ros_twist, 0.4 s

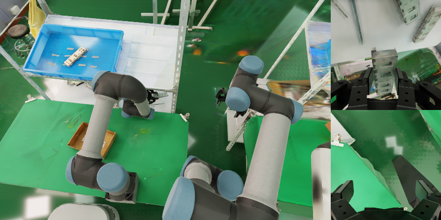R 319 -245 557, -2 -1 -100, -66 -75 3, 85. L 684 129 111, 44 -67 -60, 89 26 37, 30. Camera -158 37 1311, 51 1 -86, 6 -100 3

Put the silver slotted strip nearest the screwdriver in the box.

right_twist: {linear: {x: 0.000, y: 0.000, z: 0.000}, angular: {x: 0.00, y: 0.00, z: 0.00}}
right_gripper: {position: 0.085}
left_twist: {linear: {x: -0.001, y: -0.001, z: 0.000}, angular: {x: 0.00, y: 0.00, z: 0.00}}
left_gripper: {position: 0.000}
